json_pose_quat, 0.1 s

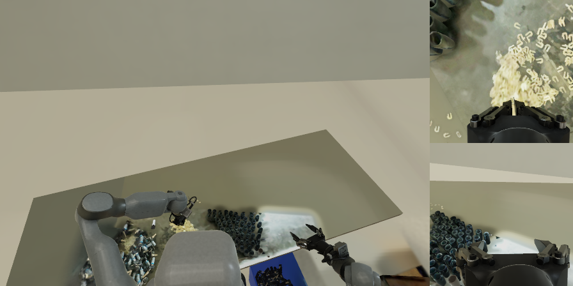R 290 -458 238, 75 31 -58, 37 -93 -1, 89. L 416 114 24, -1 0 -100, -82 57 0, 8. Camera -46 -69 1236, 67 -2 -75, -4 -100 -1
{"right": {"position": [0.290, -0.458, 0.238], "rotation": [0.092, -0.873, -0.166, -0.448], "gripper": 0.089}, "left": {"position": [0.416, 0.114, 0.024], "rotation": [0.003, 0.466, -0.885, 0.000], "gripper": 0.008}}

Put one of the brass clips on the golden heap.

{"left": {"position": [0.413, 0.115, 0.020], "rotation": [0.003, 0.464, -0.886, -0.001], "gripper": 0.003}}
